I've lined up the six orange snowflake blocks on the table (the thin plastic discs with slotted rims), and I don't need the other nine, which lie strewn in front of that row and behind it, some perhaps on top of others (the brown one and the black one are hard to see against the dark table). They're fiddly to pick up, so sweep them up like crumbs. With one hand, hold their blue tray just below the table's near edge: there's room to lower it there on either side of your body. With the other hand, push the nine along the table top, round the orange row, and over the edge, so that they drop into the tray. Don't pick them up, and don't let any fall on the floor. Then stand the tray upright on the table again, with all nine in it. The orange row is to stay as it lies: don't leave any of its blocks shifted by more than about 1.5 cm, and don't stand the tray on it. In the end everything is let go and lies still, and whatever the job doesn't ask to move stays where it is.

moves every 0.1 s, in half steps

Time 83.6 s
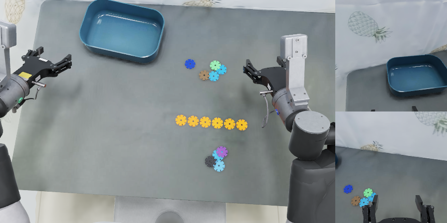C575 R559677330493559580600500509070e569668202 L427676336527559577595499468071e420666210

R497504492500492500491 L502504511
R493510483502486499491 L505508521497498499500
R493522461502470496472 L512518545494496499491
R485532443501456497476 L518524565493496497491
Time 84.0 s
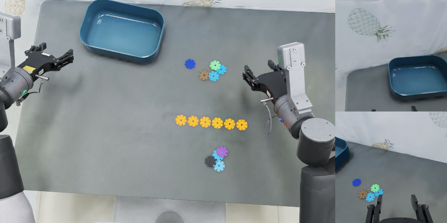C575 R556678327482557580598500522054e575666198 L427678340525560576595498470068e421666214

R490544429498450494473 L527532586492494496484
R488550423498444494485 L528538600489492495489
R489554420499442496491 L530534593489494495487
R489554420498444497500 L525526582493496497492
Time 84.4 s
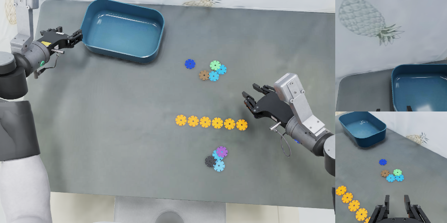C575 R550686311449556566578497563027e595652188 L431687359523565572597494475049e426666233

R487554421498444497500 L519516555496498498493
R487548424499442498500 L515510536496498498500
R487548424497442499500 L507504517
R485548425498442501500 L506500508
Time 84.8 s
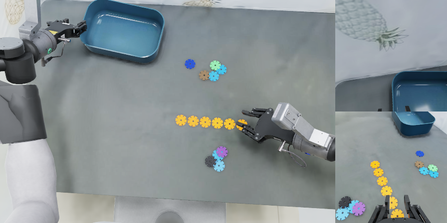C575 R546695294426555539545497589027e605644190 L433689365522567571597492477045e429664240

R483544429500442500500 L503500501
R482544432500442500500
R482538439500448500500e528484561
R485534447500452500500e526484562
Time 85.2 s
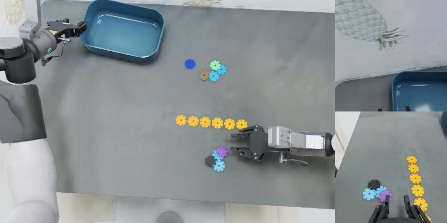C575 R542702282417554511511497599027e609642199 L433689365522567571597492477045e429664240

R493526459499464498500
R495516479500478500500
R497506492501490502500e509490520
Re511488512
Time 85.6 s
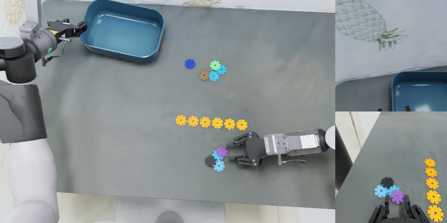C575 R540706275416554495492497600027e611641206 L434689365523567571597492477045e429664241

R504502499
hold
hold
R501516497501504497500 L502508506
R501530497501506497500 L502514511
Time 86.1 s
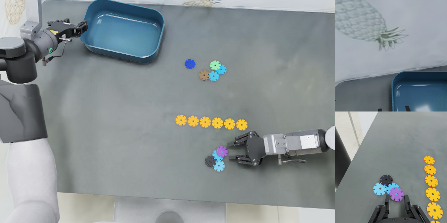C575 R541708276417555497494497600027e612640206 L434690366522567571597492477045e429664241

R497526492 L508526522500500500495
R495518496e512486514 L509534530500500500495
R497512499e515480519 L512540531499500498490
R506510498 L509538530500500500492
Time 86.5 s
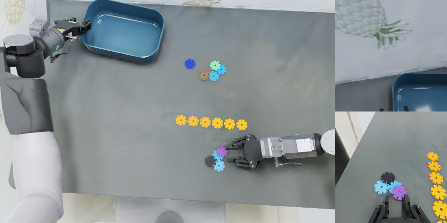C575 R540711275417555497495497600027e613639208 L435696371522567571597493477036e431663244

R501508502 L509532528500500500488
R500510500 L509526523499500498492
R500508500e507490510 L507518517500500500492
R502506499e511486512 L504512512
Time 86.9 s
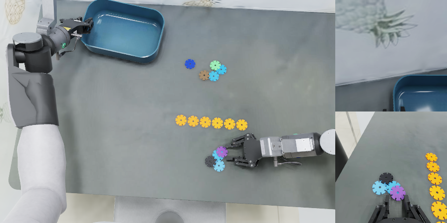C575 R540711276416554498495496600026e613639209 L437701375522567571597493477025e433662248

R504508495 L502504506500500500474
R505506497 L499500503500500500475
R505506497 L499498503500500500487
R505506497
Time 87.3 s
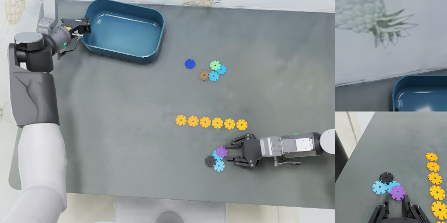C575 R540711276416554497495496600026e614638210 L437702375522567571597493477003e433662248

R505506497
R503506498
R502506496 L500494500
R502506496 L499488498
R503506498 L497474492
R503506498 L497462485
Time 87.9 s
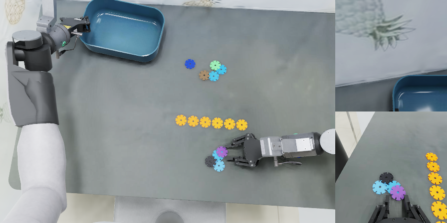C575 R540711276416554497495496600026e614637210 L437699375522567571597492477003e433662248

R502506496e507488507 L493466483
R502506496e508486509 L493476486
R504506495 L494490492
R505506497 L495496496
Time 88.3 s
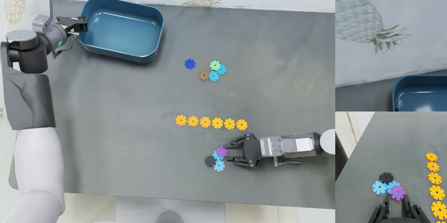C575 R540711276416554498495496600026e615636211 L437695373522567571597493477003e432663246

R504506495 L496498498
R503506498 L494498499
R505506497 L496498501
R505506497 L496498501
R502506496
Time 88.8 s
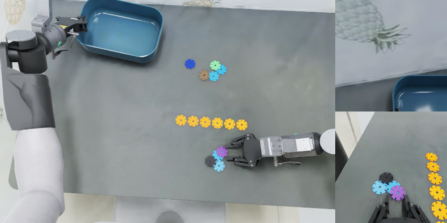C575 R540711276416554497495496600026e615636211 L436695372522567571597493477003e432663246

R502506496
R505506497
R505506497
R502506496
R503506498
R504506495
R505498497 L497500485
R505492497 L491500470500498500498
R501492497 L480504436500496500497
R497494499 L475504411500494500498
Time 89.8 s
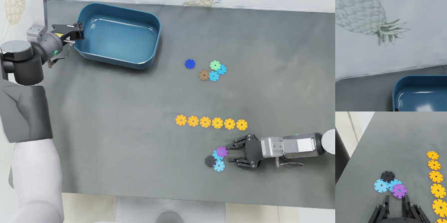C575 R541711275417555497494497600026e616635211 L434694364521567572597492479003e431665237

R496496501 L467506382500492500497
R498496501 L464504367500492500498
R498496501e506490505 L464508360498492501498
R497496502e507490507 L464508360498492501497
